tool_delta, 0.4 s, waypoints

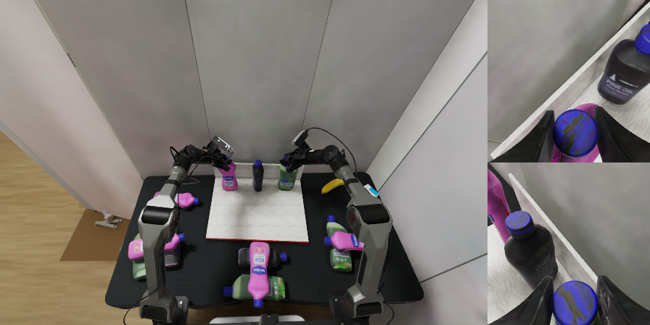R 164 746 649, -64 61 47, 59 1 81, 30. L -88 750 657, 56 67 49, 67 -2 -74, 30. Camera 975, -1 76 65, 100 2 0

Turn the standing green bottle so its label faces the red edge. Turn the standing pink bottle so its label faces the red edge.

R514498493500504499470 L512501493502503501470
